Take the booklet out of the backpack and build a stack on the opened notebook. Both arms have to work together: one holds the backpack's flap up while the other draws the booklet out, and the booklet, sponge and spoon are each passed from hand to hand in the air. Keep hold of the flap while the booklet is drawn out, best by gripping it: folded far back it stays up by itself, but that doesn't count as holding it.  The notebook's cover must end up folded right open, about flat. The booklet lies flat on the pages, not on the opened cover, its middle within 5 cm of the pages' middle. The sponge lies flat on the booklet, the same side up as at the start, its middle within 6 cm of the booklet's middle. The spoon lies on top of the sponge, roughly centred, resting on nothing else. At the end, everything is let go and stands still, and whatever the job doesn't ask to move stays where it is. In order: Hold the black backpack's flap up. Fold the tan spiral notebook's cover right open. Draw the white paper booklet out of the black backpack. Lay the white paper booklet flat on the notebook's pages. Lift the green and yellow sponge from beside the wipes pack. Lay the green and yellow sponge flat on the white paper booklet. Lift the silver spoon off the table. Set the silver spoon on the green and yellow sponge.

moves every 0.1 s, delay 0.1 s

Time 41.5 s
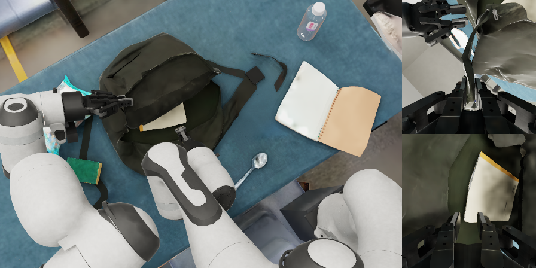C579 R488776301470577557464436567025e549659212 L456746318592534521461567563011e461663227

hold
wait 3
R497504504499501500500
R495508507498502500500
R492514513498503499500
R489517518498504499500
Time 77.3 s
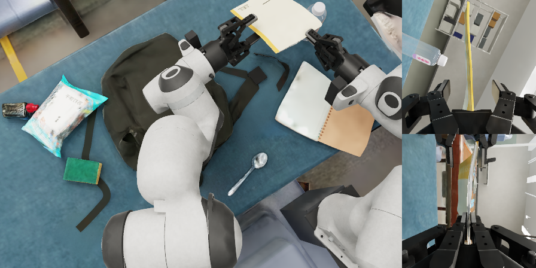C579 R570726356439521577487402517004e654644236 L539734365580499560475409533057e492658236

hold
hold
L501499499
L500499498
L500500498
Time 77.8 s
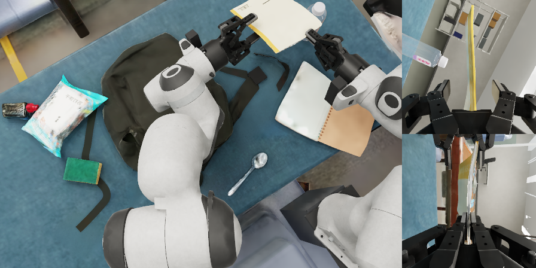C579 R570726356439521577487402517004e654644236 L539735366580499560474409533057e492659237

L499500498
L499500498
L499500498
L500500498
L500499498
L500499498
L500499498
L500498499499500499460
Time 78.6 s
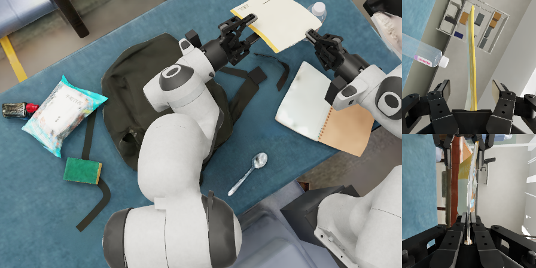C579 R570726356439521577487402517004e654644236 L539735366580500560475409533057e492659237

L500497499499500499460
L500496499499500499460
L500496499499500499460
L500497499499500499464
L500498499499500500473
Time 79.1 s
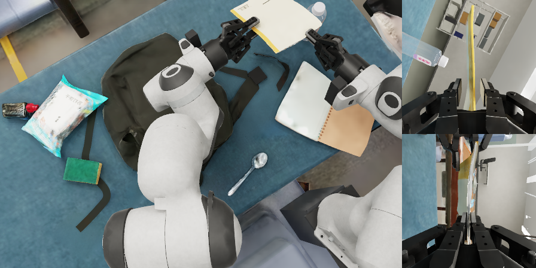C579 R570726356439521577487402517004e654644236 L539734366580500560474410534023e492659237

L500498499500500500482
L500499499500500500490
L500498499500500499495
L500497500500500499495
L500497499500500499495
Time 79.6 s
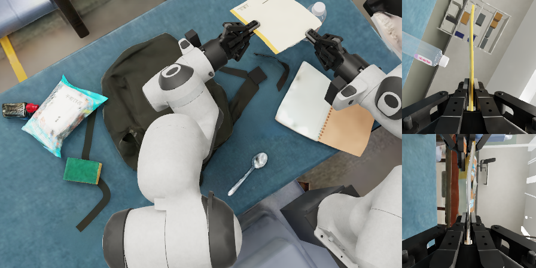C579 R570726356439521577486402516004e654643237 L539734366580500560474410535005e492659236

L500497499
L500498499
L500498499
L500498499
L500498499
L500498499
L500498499
L500498499
R501500499500500501540 L500498499
R501500499500500501540 L500498499
R504494495502499499540 L500498500
R506488491505497497540
R506477488512493492540 L499502500
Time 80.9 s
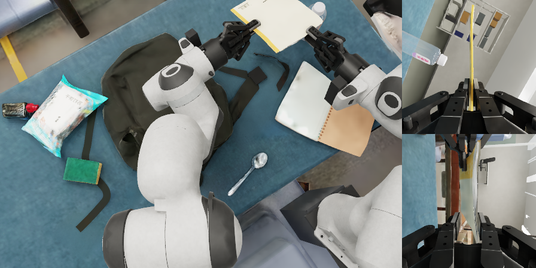C579 R571726356440521577488402517029e655644236 L539733366580500559474410535005e492658236

R504469484520488487540 L499504500
R501463484527485483540 L500504499501501501495
R499460485531483481533 L500504498
R497460485534482479524e534540473 L504511490504509505495
R496460486535482478515e534541477 L507518482506516510495
